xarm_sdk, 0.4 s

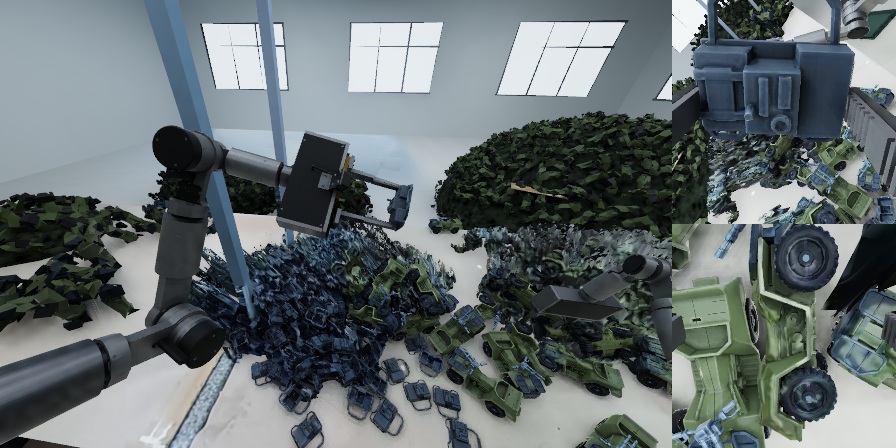R 572 -642 158, 22 4 -97, -11 -99 -7, 92. L 479 -96 609, -10 -97 -23, -72 23 -65, 64. Base. Camera 137 1 787, 85 -1 -53, 0 -100 1
right.set_servo_cartesian([572.2, -641.7, 158.3, -175.8, -12.3, -7.4])
right.set_gripper_position(847)
left.set_servo_cartesian([479.2, -96.2, 609.2, -109.7, -46.4, -171.4])
left.set_gripper_position(593)
base.move(0.0, 0.0, 0.0)

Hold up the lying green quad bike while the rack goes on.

right.set_servo_cartesian([569.3, -656.4, 158.5, -180.1, -8.0, -3.4])
right.set_gripper_position(850)
left.set_servo_cartesian([479.3, -96.1, 609.2, -109.7, -46.4, -171.4])
left.set_gripper_position(211)
